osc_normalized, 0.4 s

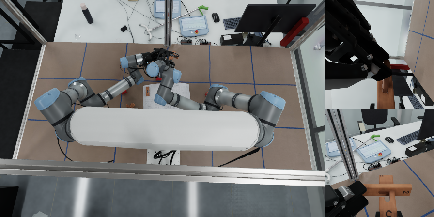R 558 -21 429, 63 -31 -71, -44 -90 1, 27. L 622 4 413, 31 -95 -7, -7 6 -100, 38. Camera -181 -4 1635, 30 1 -95, 3 -100 -1

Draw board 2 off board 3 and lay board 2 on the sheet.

[0.000, 0.000, 0.000, 0.000, 0.000, 0.000, 1.00, -0.002, -0.001, 0.003, 0.001, -0.010, -0.012, 0.99]
